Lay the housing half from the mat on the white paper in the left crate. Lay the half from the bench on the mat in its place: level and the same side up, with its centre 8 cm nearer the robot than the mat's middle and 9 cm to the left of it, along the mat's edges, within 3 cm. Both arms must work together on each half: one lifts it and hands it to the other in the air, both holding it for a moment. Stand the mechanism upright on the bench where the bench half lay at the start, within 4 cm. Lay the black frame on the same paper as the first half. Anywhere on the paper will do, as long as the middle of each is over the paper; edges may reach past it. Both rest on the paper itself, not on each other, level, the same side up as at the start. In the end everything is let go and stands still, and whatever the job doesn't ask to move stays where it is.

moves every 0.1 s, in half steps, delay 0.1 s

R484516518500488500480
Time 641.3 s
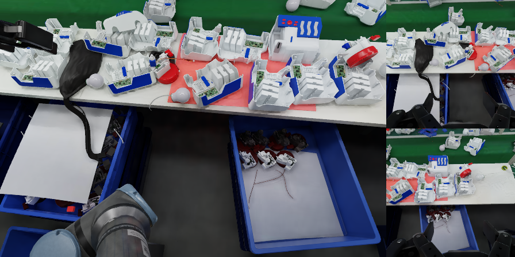C563 R596581312505587549599502486087 L414584337505588547599502487088

R469530535498476501480
R441558568497454503480
R421578594497436503490
R402598615495420504500
R391610629495410504500
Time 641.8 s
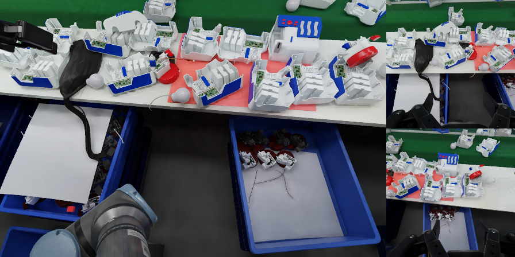C563 R588588321495588548600502507067 L414584337505588547599502487088

R384618637497404505500
R379622640497400505500
R378624642495400507500
R376624643495398507500
R378622645495398507500
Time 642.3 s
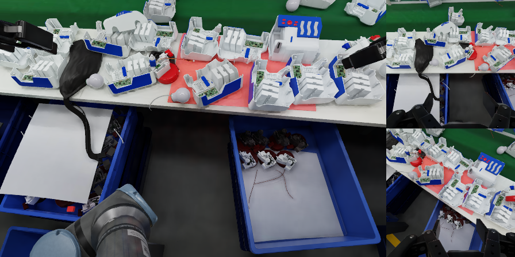C563 R570607341471589535583506555067 L414584337505588547599502487088

R378624645497398505500
R378624645497398505500
R375624644497398505500
R376626643495398507500
R376626643495398507500
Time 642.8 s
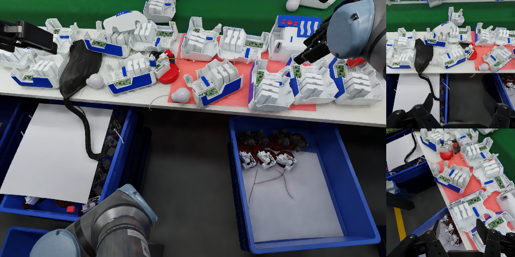C563 R552625363455589513543509590067 L414584337505588547599502487088

R376626643495398507500
R376626643495398507500
R378626639495400507500
R380628635495404507500
R388626610494416505500
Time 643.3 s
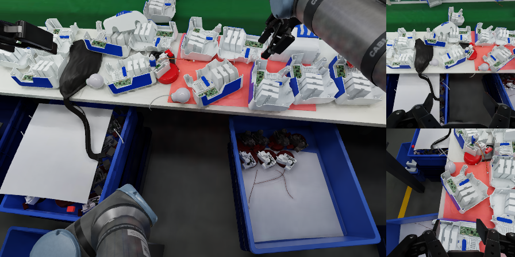C563 R534643385453587485492513599067 L414584337505588547599502487088

R396624588495428504500
R417610554497448503500
R434596527498464501500
R456568512498480501500
R473544504498488501500
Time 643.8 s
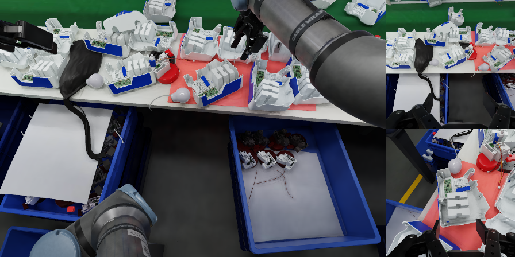C563 R521659395458586470463514592067 L414584337505588547599502487088

R486524501
R491512502
R496506501
R497502500
hold
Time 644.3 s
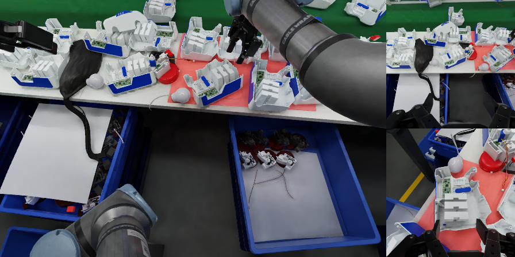C563 R519663395459586468460514590067 L414584337505588547599502487088

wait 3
R495510497
R488520492
R480536485
R474550477
R470558475
R469562474
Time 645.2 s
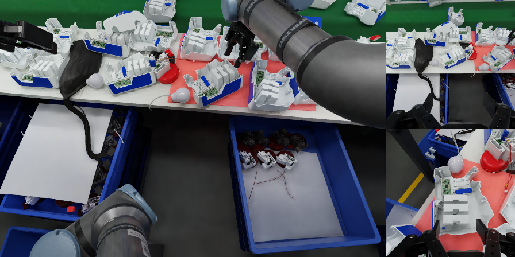C563 R516668393459586468459514590067 L414584337505588547599502487088

R470558475
R472554478
R478544482
R483538485
R488526489
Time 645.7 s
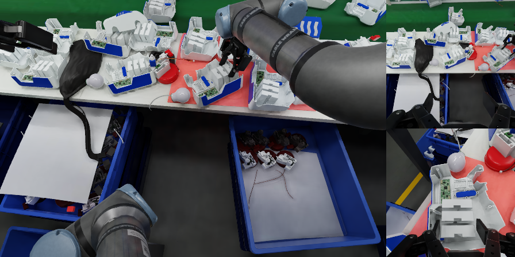C563 R512675390459586468459514590067 L414584337505588547599502487088

R494518492
R498510494
R500506497
R500504497
hold
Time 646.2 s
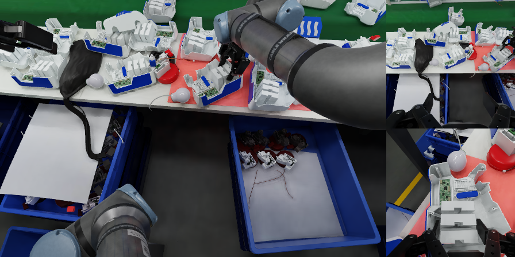C563 R511677389459586468459514590067 L414584337505588547599502487088

hold
hold
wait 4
R501498502502500499460
R501498502502500499460
R501498502502500499460
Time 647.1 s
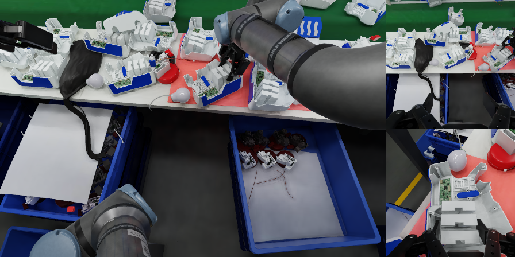C563 R511678389459586468460514590067 L414584337505588547599502487088

hold
R500498500500500500460
R500498500501500502460
R498498501501500502460
hold
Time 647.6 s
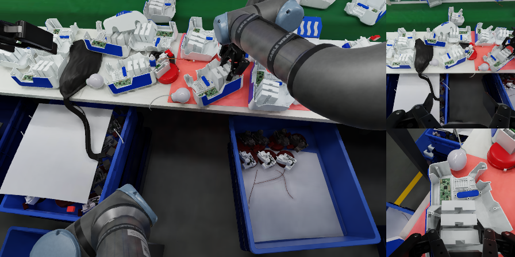C563 R511678389460586469460514590059 L414584337505588547599502487088

hold
hold
hold
R500484500 L515510509495490497480
R500468500 L528520519489480493480
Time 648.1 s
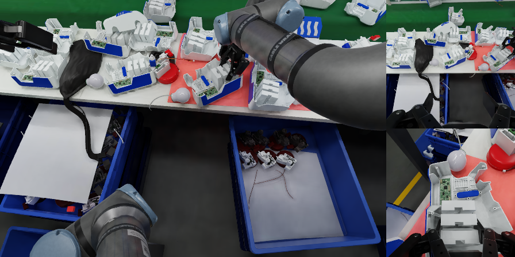C563 R511677389459586469460513591059 L414584337505588547599502487088

R500436500 L552536536480462485480
R500406500 L571550550474450480490
R489380496500508500490 L591560563467436475491
R478364489500516500490 L605568570462428472500
R458366480499534498490 L613574576461422470500
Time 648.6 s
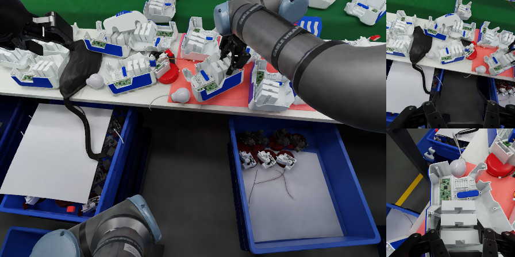C563 R511665389459586470461513591059 L424591343504593536599491511068

R441372471499546498490 L619578578458418470500
R434396466499552498490 L621580580457418468500
R433416464500552500490 L622582579457416468500
R449444472500540500490 L622582579457416468500
R467466481500526500490 L622582579457416468500
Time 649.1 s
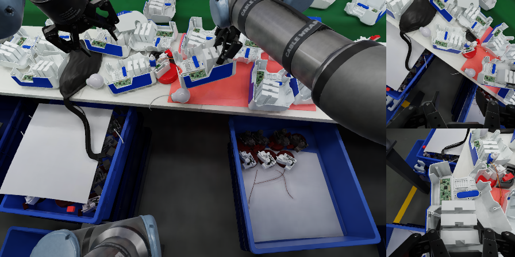C563 R503650385454586479481514597059 L440601354508598519585483550068

R481482489500516500490 L624580580455416467500
R491492495500508500490 L624580580455418467500
R495496497 L624580580455418467500
R496498498 L624580580455418467500
L624580580455416467500
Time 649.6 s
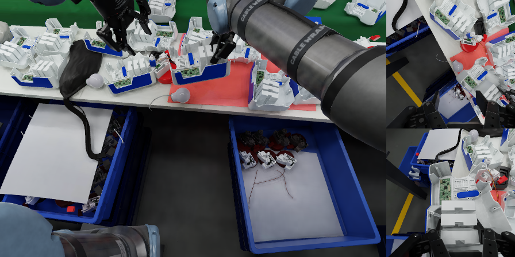C563 R500646384452586483490513599059 L458613366521598503552486584068

L624580580455416467500
L621578580457418468500
L618574577458422470500
L602564567463432473500
L589556559468442477500
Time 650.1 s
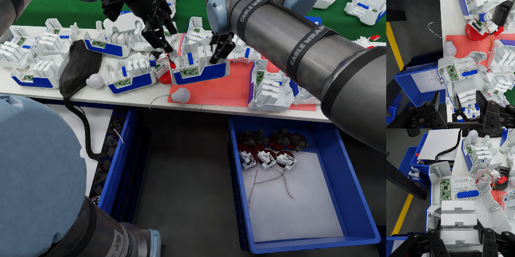C563 R499646383452586484491514599059 L476625378539592494511502599068

L561540541476460483500
L540526527486474488500
L523514515492486493500
L512506508497494497500
L507504505
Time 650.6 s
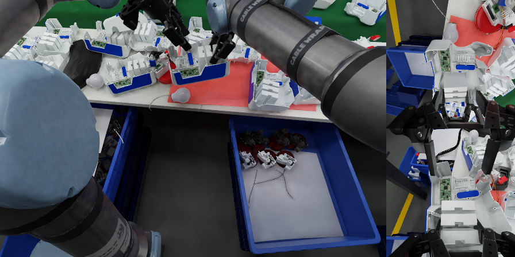C563 R499646383452586483490513599059 L485631384548588492490514599068

L504502502
hold
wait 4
L505510496
L513520494
L522536492
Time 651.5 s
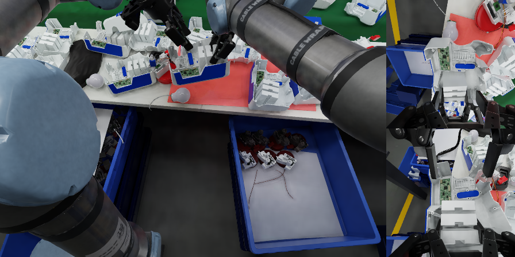C563 R499646383452586483490514599059 L486631384548587493490513599068

L529548492500500497500
L535558492
L539562491
L535560492
L533556494
